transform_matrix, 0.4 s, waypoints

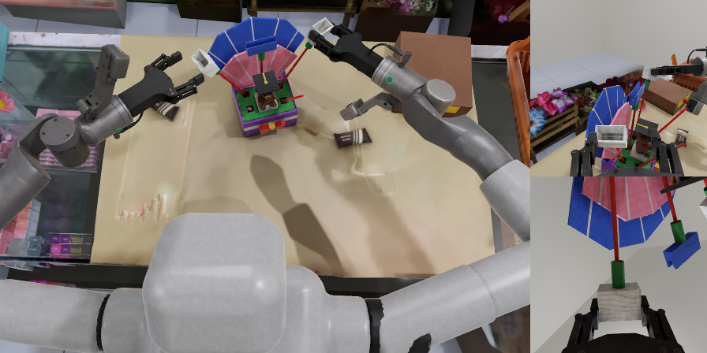R 557 -142 261, 64 77 -5, -70 61 36, 45. L 455 116 285, 66 -74 -13, -73 -67 13, 63. Camera 2 -45 1040, 31 1 -95, 2 -100 -1
right matrix: -0.310 -0.702 0.641 0.557 0.195 0.613 0.765 -0.142 -0.930 0.363 -0.053 0.261; gripper: 0.045
left matrix: 0.178 -0.732 0.657 0.455 -0.010 -0.669 -0.743 0.116 0.984 0.126 -0.127 0.285; gripper: 0.063

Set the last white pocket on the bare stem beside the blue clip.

right matrix: -0.311 -0.701 0.641 0.556 0.194 0.614 0.765 -0.140 -0.930 0.362 -0.055 0.255; gripper: 0.033
left matrix: 0.179 -0.732 0.658 0.456 -0.009 -0.670 -0.743 0.116 0.984 0.127 -0.127 0.285
